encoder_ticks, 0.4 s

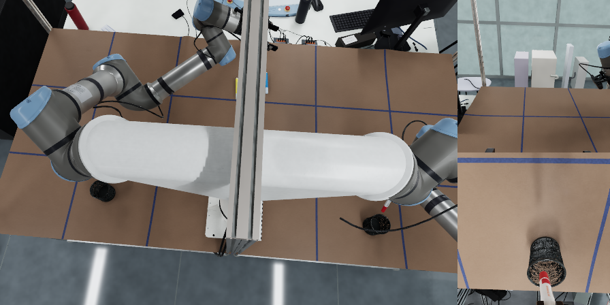R joints 55 -141 139 -90 142 22, 82 -648 261, -48 3 -88, -2 -100 -2, 16. L joints -56 -157 -71 -165 -140 -29, 562 -112 558, -1 -90 -43, -100 1 0, 87. Camera -243 18 1522, 33 2 -94, 7 -100 0
2673,443,3627,1028,3668,2296,16,1413,263,1235,166,454,1722,87

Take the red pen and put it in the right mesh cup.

2662,394,3639,1054,3662,2295,0,1413,263,1235,166,454,1722,88
